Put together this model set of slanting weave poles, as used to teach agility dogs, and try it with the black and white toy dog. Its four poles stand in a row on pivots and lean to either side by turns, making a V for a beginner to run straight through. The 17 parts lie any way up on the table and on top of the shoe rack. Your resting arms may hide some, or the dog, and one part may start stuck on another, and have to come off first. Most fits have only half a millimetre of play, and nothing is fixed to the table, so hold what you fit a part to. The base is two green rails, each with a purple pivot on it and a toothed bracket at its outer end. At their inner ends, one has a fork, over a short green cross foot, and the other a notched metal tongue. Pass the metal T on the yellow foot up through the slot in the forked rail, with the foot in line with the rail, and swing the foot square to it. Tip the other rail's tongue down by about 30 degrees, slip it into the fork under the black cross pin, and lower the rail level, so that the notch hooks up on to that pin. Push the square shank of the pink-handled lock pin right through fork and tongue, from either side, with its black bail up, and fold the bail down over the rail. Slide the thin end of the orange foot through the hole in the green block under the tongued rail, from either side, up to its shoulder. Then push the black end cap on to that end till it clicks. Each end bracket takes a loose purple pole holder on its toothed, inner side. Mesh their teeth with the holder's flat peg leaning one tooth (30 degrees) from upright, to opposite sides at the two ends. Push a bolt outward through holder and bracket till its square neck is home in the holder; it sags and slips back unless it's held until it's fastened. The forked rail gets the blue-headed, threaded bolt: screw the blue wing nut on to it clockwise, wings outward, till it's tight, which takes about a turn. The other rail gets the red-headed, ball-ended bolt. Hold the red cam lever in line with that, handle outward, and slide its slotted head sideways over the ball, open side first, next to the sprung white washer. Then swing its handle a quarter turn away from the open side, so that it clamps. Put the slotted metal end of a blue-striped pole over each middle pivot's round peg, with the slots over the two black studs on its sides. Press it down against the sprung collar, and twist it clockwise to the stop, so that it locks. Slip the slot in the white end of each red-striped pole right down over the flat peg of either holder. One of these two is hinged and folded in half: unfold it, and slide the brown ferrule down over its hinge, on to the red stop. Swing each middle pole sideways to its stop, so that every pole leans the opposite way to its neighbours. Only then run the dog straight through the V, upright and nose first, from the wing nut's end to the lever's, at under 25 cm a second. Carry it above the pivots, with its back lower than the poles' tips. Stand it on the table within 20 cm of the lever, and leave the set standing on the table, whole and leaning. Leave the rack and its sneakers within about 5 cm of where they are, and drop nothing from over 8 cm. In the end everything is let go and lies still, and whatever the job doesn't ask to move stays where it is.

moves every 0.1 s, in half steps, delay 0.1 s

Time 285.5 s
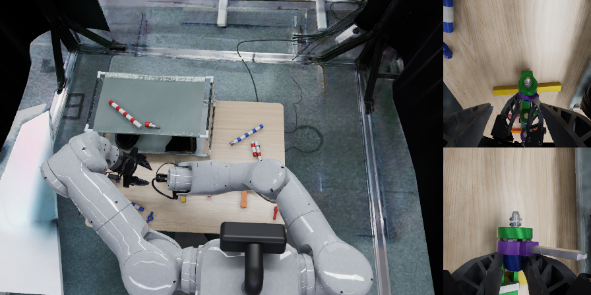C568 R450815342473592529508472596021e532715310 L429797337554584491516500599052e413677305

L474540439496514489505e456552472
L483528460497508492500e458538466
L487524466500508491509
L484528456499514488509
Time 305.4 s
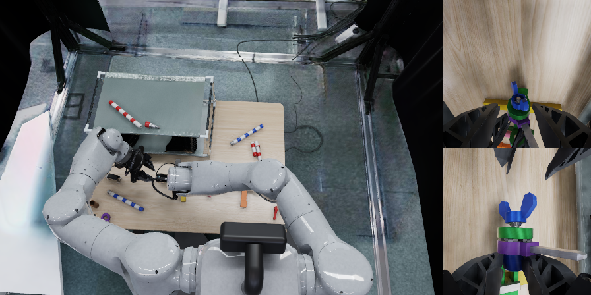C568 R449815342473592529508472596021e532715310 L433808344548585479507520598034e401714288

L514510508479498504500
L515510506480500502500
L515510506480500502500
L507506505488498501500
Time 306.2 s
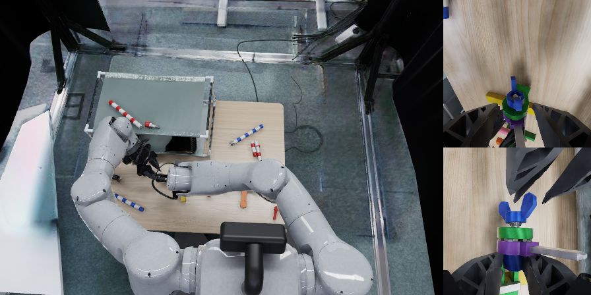C568 R449815342473592529508472596021e532715310 L437810345546581465506536593034e411719299

L504508495
L510516491500500496500
L510514491
L507514494499498497500
L508514497500498496500
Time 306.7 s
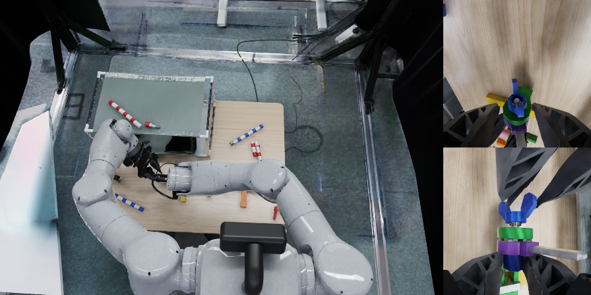C568 R449815342473592529508472596021e532715310 L438813344548580465506536593034e412720299

L509514495
L508510497e503492508
L508508497e502490510
L501510494500502500500
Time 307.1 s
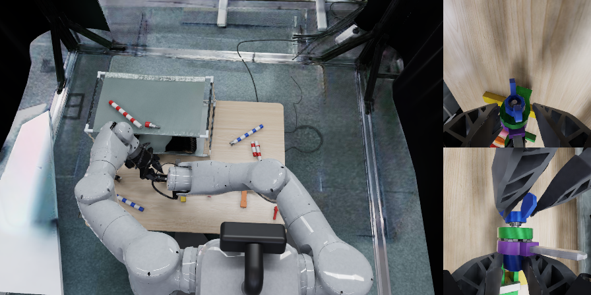C568 R449815342473592529508472596021e532715310 L439815343550580466506536593034e412720300

L507508494
L509510495499500497500
L506508496
L503504497
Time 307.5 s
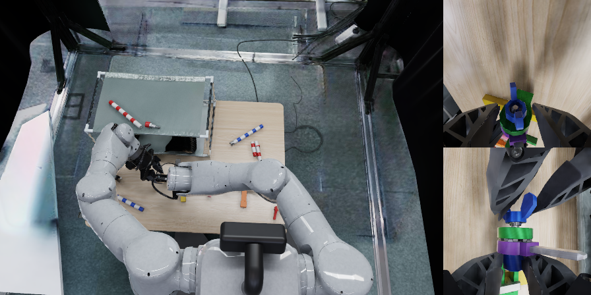C568 R449815342473592529508472596021e532715310 L440816342551579465507537593034e413720300

hold
hold
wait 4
L500500500501500498475
L499500502501500498475
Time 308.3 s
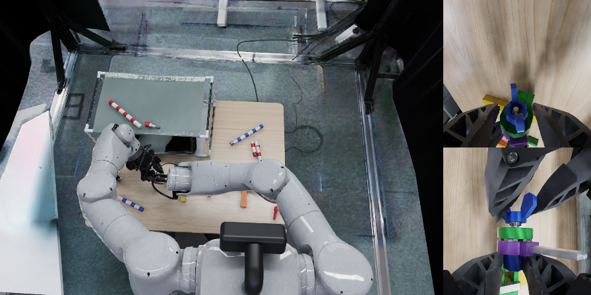C568 R449815342473592529508472596021e532715310 L441816342551578465507536593023e413721300

L499500502500500500487
L500500500500500500489
L502500501500500500489
L502500501500500500489
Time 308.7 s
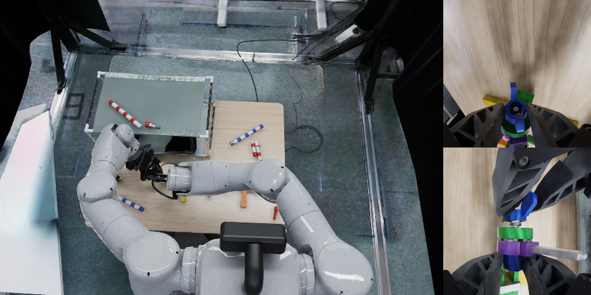C568 R449815342473592529508472596021e532715310 L440816342552578466507536593022e411720299

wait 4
L502500501512500503490
L504500502523502503490
L503498497527504503490
L505498498528504501490
L505498498527502499490
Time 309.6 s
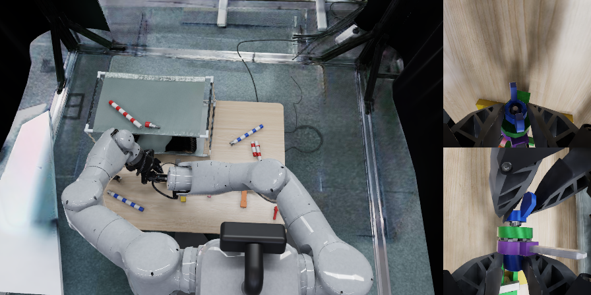C568 R450815342473592529508472596021e532715310 L441817343549585480507519598022e404716292

L505498498525500498490
L503500497528500497490
L503500497528502497490
L503498497528502497490
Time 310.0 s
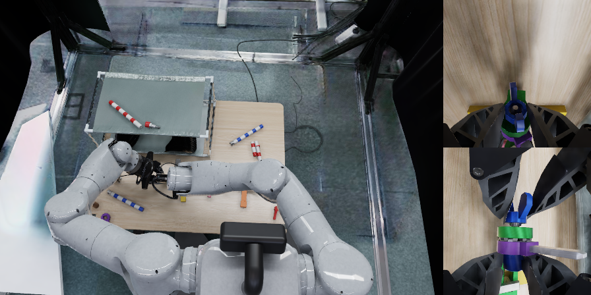C568 R450815342473592529508472596021e532715310 L441817343551586497507499600022e398712283

L503498497526502496490
L503500497526500496490
L503500497527500499490
L502500496527500499490
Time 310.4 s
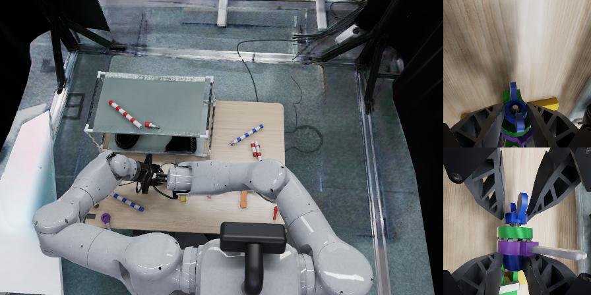C568 R450815342473592529508472596021e532715310 L441816344552584514507479598022e394709276

L502500496526502496490
L502500496526502496490
L502500496525500498490
L502500496527500499490
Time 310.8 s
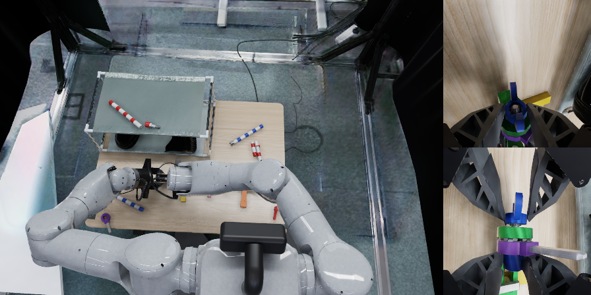C568 R450815342473592529508472596021e532715310 L441816344554579530507461592022e392707272

L502500496528500497490
L502500496526500496490
L502500496525500498490
L501500498525500498490
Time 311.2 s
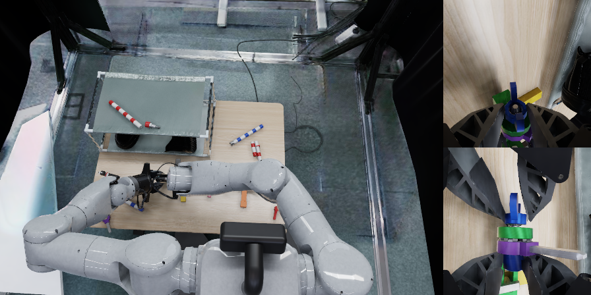C568 R449815342473592529508472596021e532715310 L441816344555571544505444583022e392705272

L501500498529502498490e523458588
L499500497533504499490e530468596
R497498497 L494498493534504502490e537478599
R494498493 L493498491532506501490e541494586
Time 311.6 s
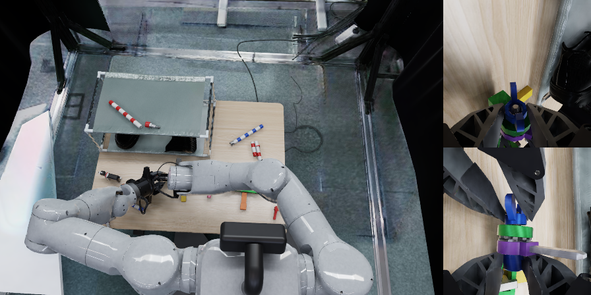C568 R450815343474592529508472596021e532715310 L442816345556559559503428569022e395703282

R496500494 L496502489526504500490
L500502496526502500490
L502502496525502498490e529534534
L502504496513502499490
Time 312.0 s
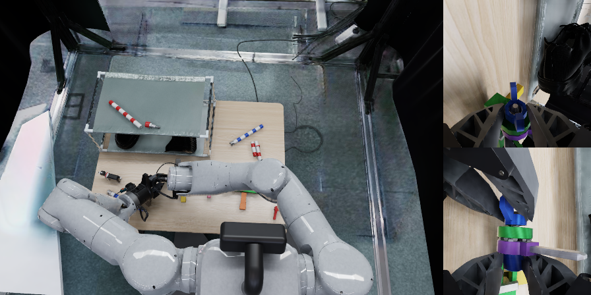C568 R450815342473592529508472596021e532715310 L441815344557546568504416554022e401705292

L502504496
hold
hold
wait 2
L500500500500500500514
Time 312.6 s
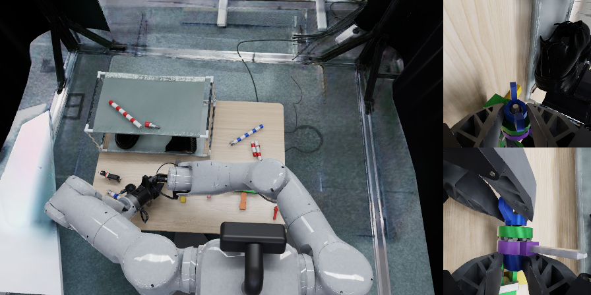C568 R450815342473592529508472596021e532715310 L441816344557545569504415552022e402707294

L500500500500500500512
L500500500500500500508
hold
hold
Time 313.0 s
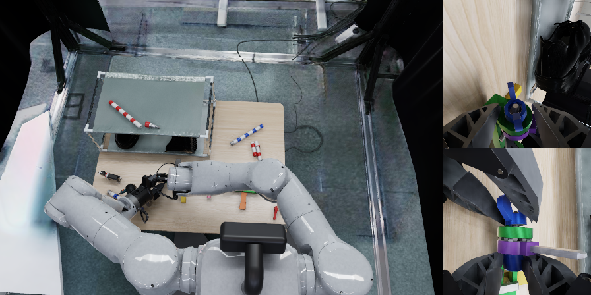C568 R450815342473592529508473596021e532715310 L442816344557545569504415552032e402706294

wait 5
L486488483496502498500
L472476468490502498500
L473478477477504497494
L485482495469506497494e516444533
L489478510469506497491e531446549
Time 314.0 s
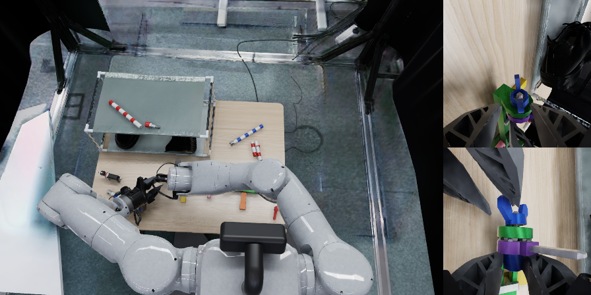C568 R450815342473592529508473596021e532715310 L437812340560553560502424564027e402699296

L493482506467510496494
L489484504465508496492
L489484510467508496495
L489484510467510496492e537476536
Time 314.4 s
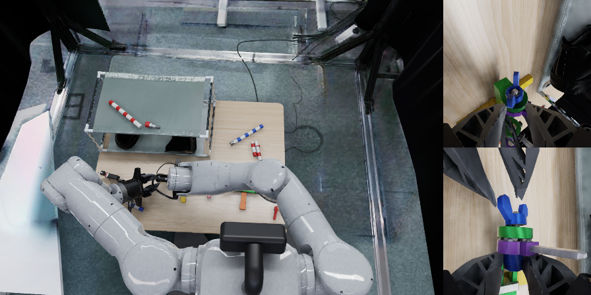C568 R450815342473592529508473596021e532715310 L437809340566563541504443582017e408691303

L489484510467510496494e537484536
L488486508468508499494
L490486509468508499500
L489488504467510496500
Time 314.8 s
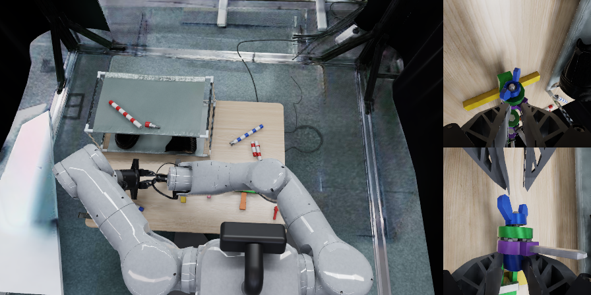C568 R450815342473592529508473596021e532715310 L435807340569570519508466594008e413689307

L492480514468508493500e450520454
L496480518476504494492e464520467
L499482517483504495492e482518481
L507498514
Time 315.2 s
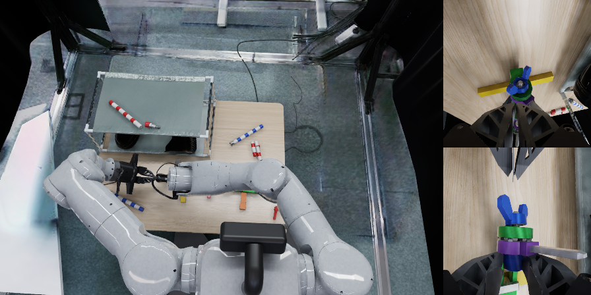C568 R450815342473592529508473596021e532715310 L434804341571570504511483598000e408691304

L514512508
L520522500
L526524500e485522485
L517526492e476524474
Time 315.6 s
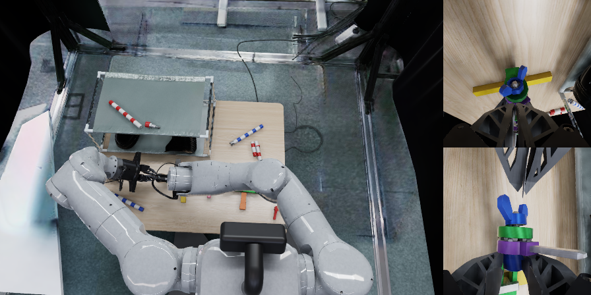C568 R450815342473592529508473596021e532715310 L437808341571571502512484598000e408694303

L510518491
L504520486
L499518487
L500514491e485516480
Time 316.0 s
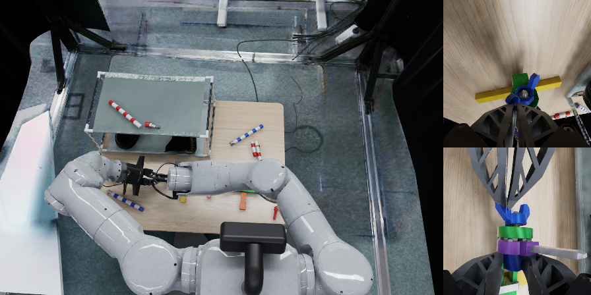C568 R450815342473592529508473596021e532715310 L439812339572570504511483598000e405698300

L500512496e484518478
L500514496
L501512498
L498510499
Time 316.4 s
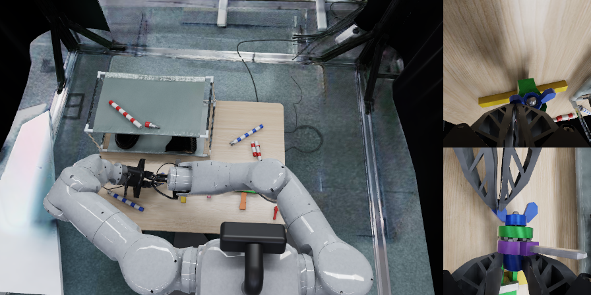C568 R450815342473592529508473596021e532715310 L439815338572570504511484598000e404701298

L499510502e494514489
L501510503e493518486
L500506504
L499504502
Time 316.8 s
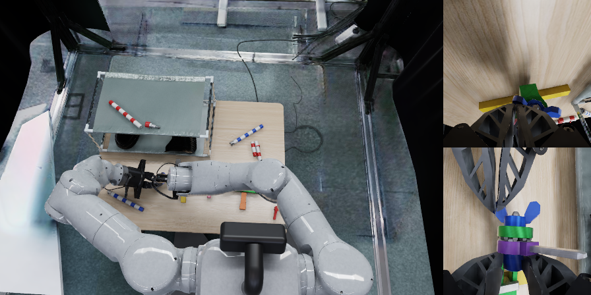C568 R450815342473592529508473596021e532715310 L439816338572569503511483598000e403703297

hold
hold
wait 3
L500504504
L501508507
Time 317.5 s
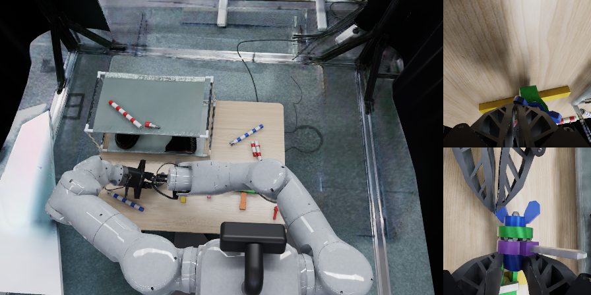C568 R450815342473592529508473596021e532715310 L439817338572570503512483598000e404704297

L501510507
L502510505
L501508503e494514489
L502508505e493516486
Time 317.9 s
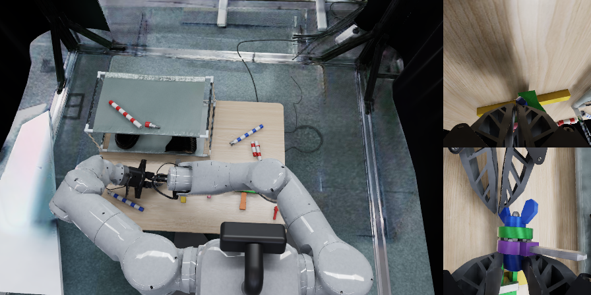C568 R450815342473592529508472596021e532715310 L439819339572570502513484598000e405706297

L501508512
L500506509
L499502508
L499498508
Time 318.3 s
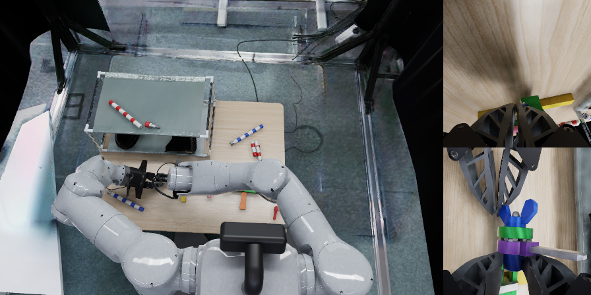C568 R450815342473592529508472596021e532715310 L439820339572570502512484598000e404708296

L499498508
L500496509
L500496509
L501498507
L501498507
L500496509
L501496507
L501498507
L501498507
L501496507
L501496507
L501496507
L500498509
L492488503
L481480498
L474476495
L475480487497502501500
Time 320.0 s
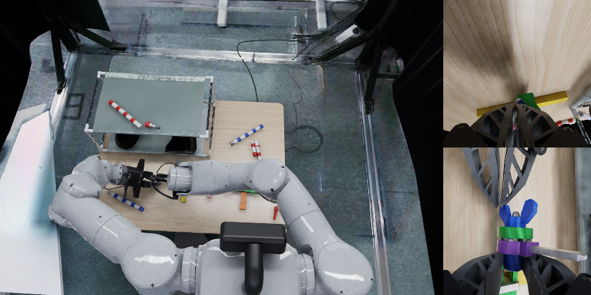C568 R450815342473592528508473596020e532715310 L436817340572570504511483598000e403707295

L484488486
L496496494e491502485
L501500494e494506489
hold
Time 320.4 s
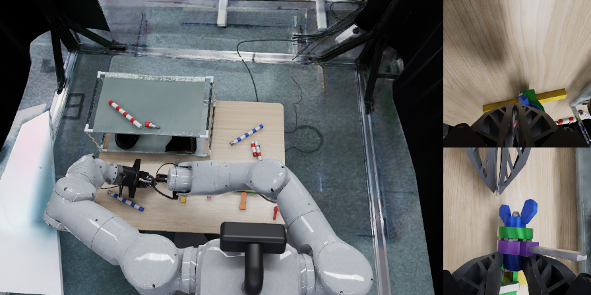C568 R450815342473592528508473596020e532715310 L434815339571570503512484598000e401706293

L502502496
L502502496
L502502496
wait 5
R499500502500500500516
R499500502500500500516
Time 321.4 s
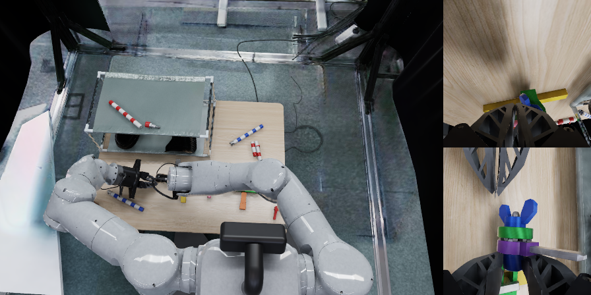C568 R449815342473592529508472596023e532715310 L434816338571570502512484598000e401706292

R500500500500500500512
hold
hold
hold
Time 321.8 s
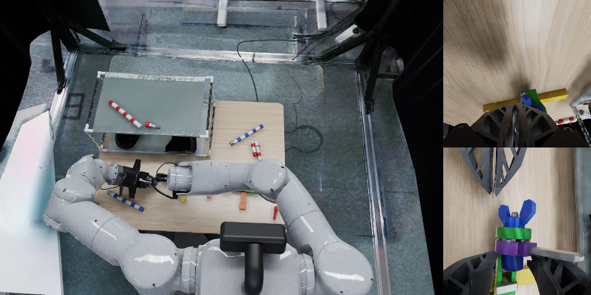C568 R449815342473592529508472596035e532715310 L434816338571570502512484598000e401706292

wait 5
L487488499
L475476498
L463466499500498500500
L461464498499496502500
L458472491494482504500e470482450
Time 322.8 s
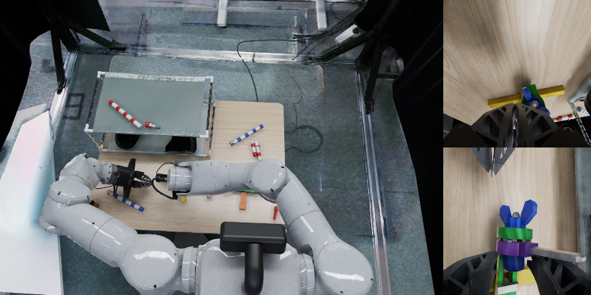C568 R449815342473592529508473596035e532715310 L428810337571570502512485598000e398703287

L460482482489468506500e464480432
L462492472483456508500
L468496469479448508500
L470500465478446510514
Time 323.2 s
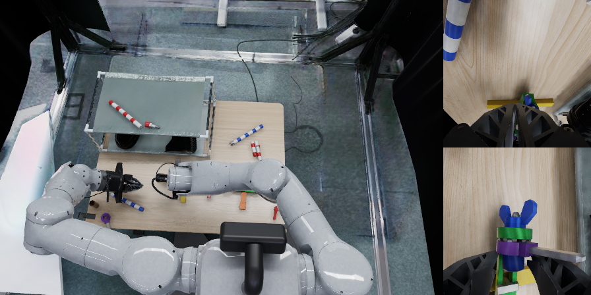C568 R449815342473592529508473596035e532715310 L419809332563576514482497598000e392699274

L470500463478446510508
L470500463479446508507
L469500467479446508500
L470500469479446508506
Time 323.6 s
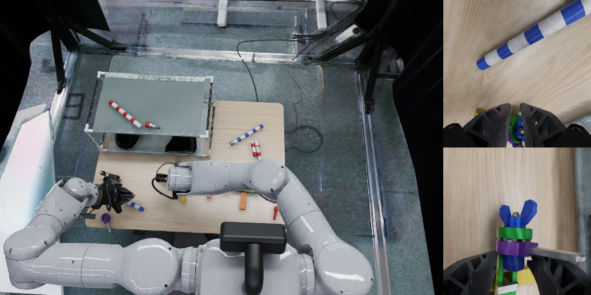C568 R449815342473592529508473596035e532715310 L411810324549584522444511582010e389697257

L472498470480448511505
L469500467480446511508
L471498468481446509505e504486456
L470500465478446510508e503482469
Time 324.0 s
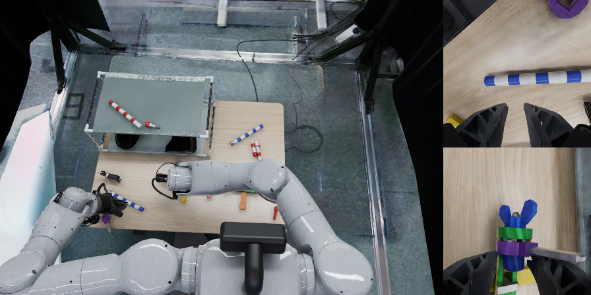C568 R449815342473592529508473596035e532715310 L403811317533591526416516551018e389696244

L465504461476448511506
L468504462478452510507
L471502468481456509500
L475500472483458508506
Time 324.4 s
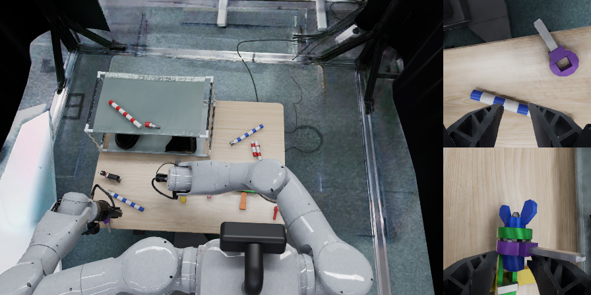C568 R449815342473592529508473596035e532715310 L396812309517597519402514515027e390694239

L475502472483458508500
L475504472482460507500e499494502
L475504472483462508500e498492510
L474502474483466510500
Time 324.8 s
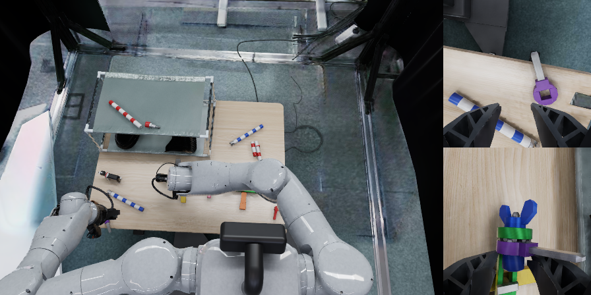C568 R449815342473592529508473596035e532715310 L390813304507599510402508482031e390695237

L479502473483468508500
L482502481489472506500
L482502481489474506500
L487502490494486504500e497492512
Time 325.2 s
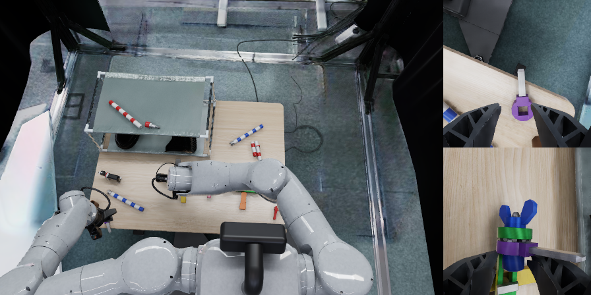C568 R449815342473592529508473596035e532715310 L386813298501600500408501460031e390694239

Le498492510
hold
hold
hold
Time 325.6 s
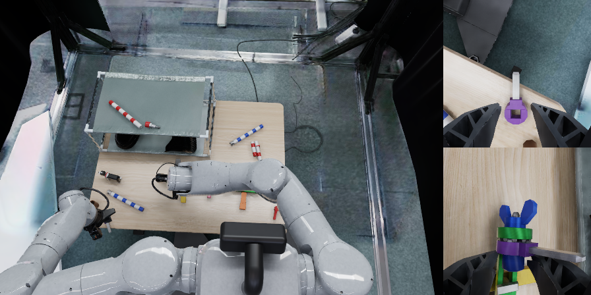C568 R449815342473592529508473596035e532715310 L386813298500600500409500460031e390694240

hold
L500520500505500498500
L500538500510500498500
L498542490505500498500
L498536490
L498530495502502501500
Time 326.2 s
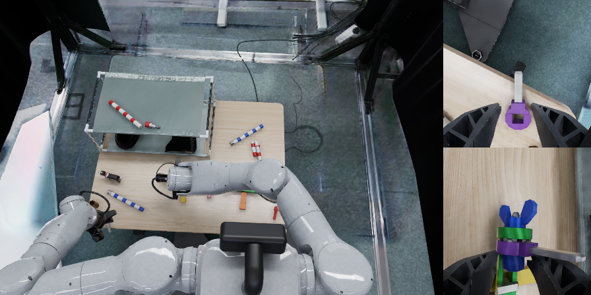C568 R449815342473592529508473596035e532715310 L386820299502600506409504459031e389694243

L500524496
L499518493
L500514496
L502514496
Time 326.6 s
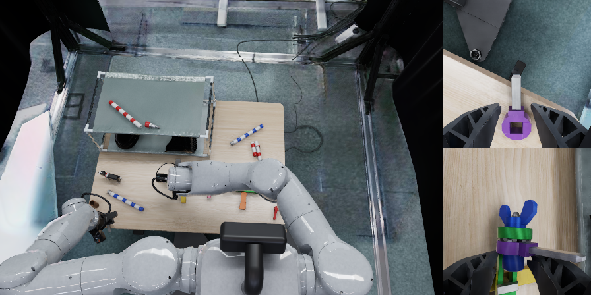C568 R449815342473592529508473596035e532715310 L386824299502600507408504460031e389695246

L502514496
L500514496
L500512496
L500508496
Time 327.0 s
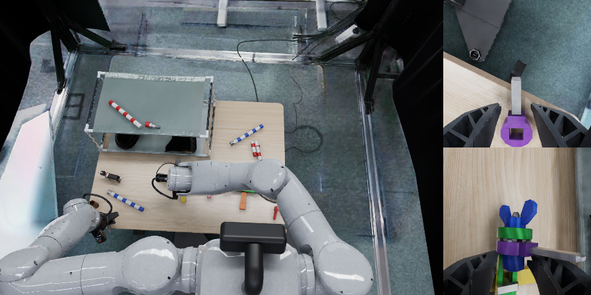C568 R449815342473592529508473596035e532715310 L386826299502600507408504460031e389695249

L500504496
L502502496
hold
hold
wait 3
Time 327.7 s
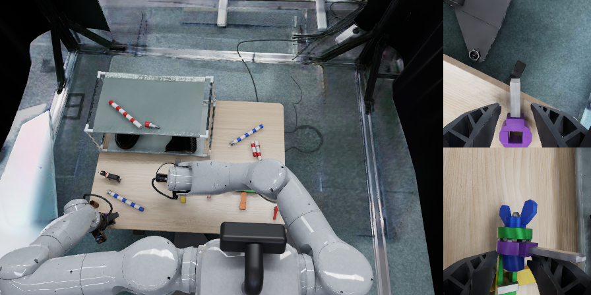C568 R449815342473592529508473596035e532715310 L386827299502600507408504460031e388695249

L501502498500500500469
L500500500500500500469
L500500500500500500483
L500500500500500500492
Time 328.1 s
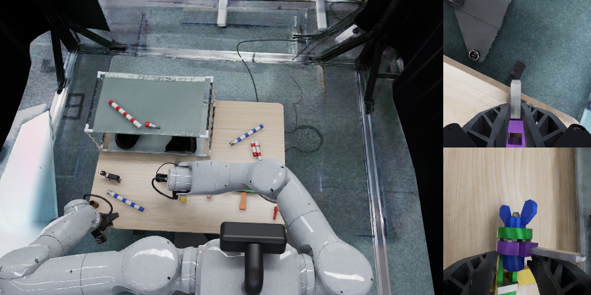C568 R449815342473592529508473596035e533715310 L386827299502600507408504460009e389695248

L500500500500500500492
L500500500500500500492
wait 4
R504484495 L500482500
R508468491 L500464500
R511454490 L501450507
R514448489 L504446511501498498492
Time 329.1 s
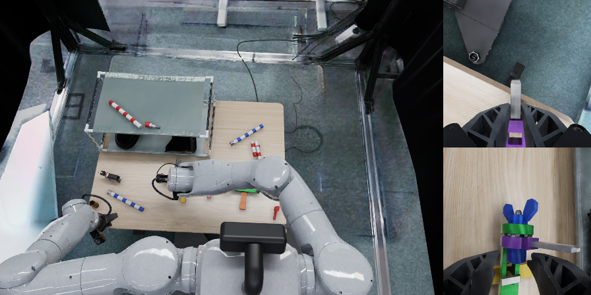C568 R451810340473592528508473596035e536713312 L386821298502600505408504460009e389694244

R517446490504496502500 L521436516496492494492
R519444491508490501500 L535430520491486492492
R533442495523476501500 L555420528484482486492e500486504
R542438499536464503500 L567414531479478482492e495484522
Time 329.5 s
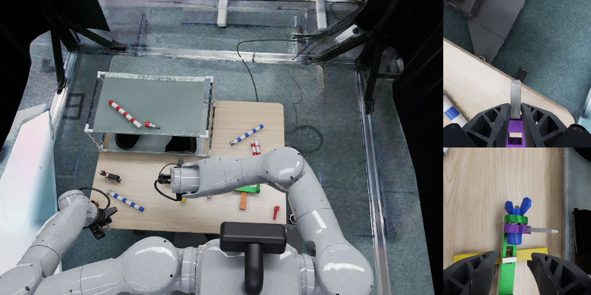C568 R455799338470589533500465594035e544705316 L393808299508600497414506450009e390693240

R551442498540456502500e554420521 L571412533479480484492
R552444501543456501500e546416514 L568414530479478484492
R557448505544456500500 L573416532479478482492
R556454501544456500500 L573420534479478484492
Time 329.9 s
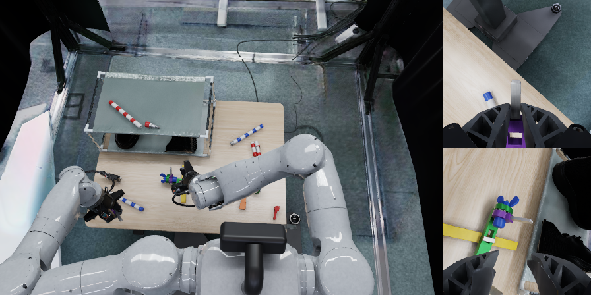C568 R464788338454576547475439575035e554692319 L409791304524595482425506434009e389692246

R563462501544456500507 L581432533477476483492
R565470500541456501507 L587442536475474482492
R571482503542458499507 L593460536475474482492
R575490502542460499500 L599474539477474483492
